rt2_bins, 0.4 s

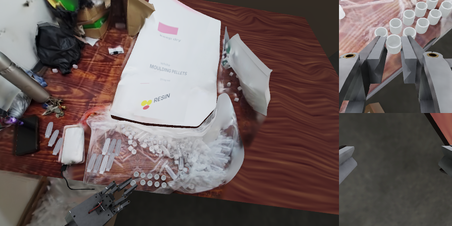R 312 -481 148, 29 -4 -96, 60 -77 21, 83. L 552 -48 40, 47 -56 -68, -77 -64 1, 16. Camera 527 -132 651, 46 -12 -88, -8 -99 9

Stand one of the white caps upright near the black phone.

0 128 128 128 128 128 128 0 128 131 136 128 128 128 219
